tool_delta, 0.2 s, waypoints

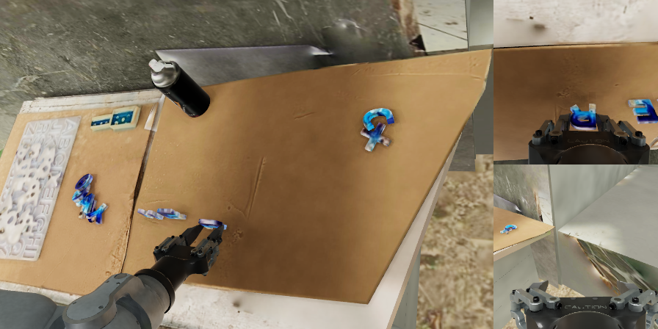R 372 481 46, -26 58 77, 95 -1 32, 101. L -387 656 227, 7 73 68, -98 -7 17, 39. Camera 704, -40 82 42, 90 44 0

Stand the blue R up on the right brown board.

L504502500500500502490
